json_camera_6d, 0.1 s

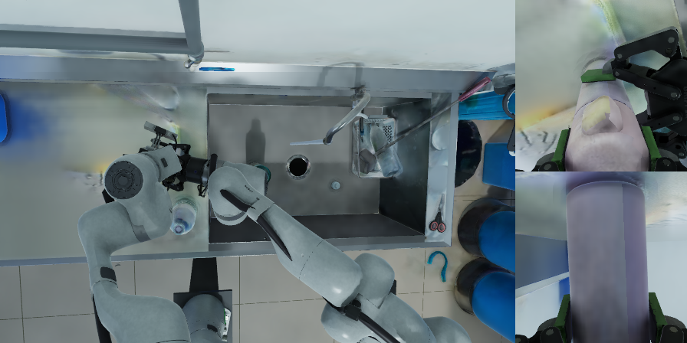R -305 -28 1037, -96 -19 23, -18 98 6, 62. L -288 -16 963, -13 -10 99, 92 35 16, 61. Camera 1506, 14 9 -99
{"right": {"position": [-0.305, -0.028, 1.037], "rotation": [0.235, -0.015, 0.972, -0.178, 0.982, 0.059], "gripper": 0.062}, "left": {"position": [-0.288, -0.016, 0.963], "rotation": [0.359, -0.932, -0.047, 0.924, 0.348, 0.158], "gripper": 0.061}}

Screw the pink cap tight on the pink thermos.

{"right": {"position": [-0.305, -0.028, 1.037], "rotation": [0.234, -0.018, 0.972, -0.177, 0.982, 0.060], "gripper": 0.021}, "left": {"position": [-0.289, -0.018, 0.962], "rotation": [0.369, -0.929, -0.032, 0.918, 0.358, 0.168], "gripper": 0.021}}
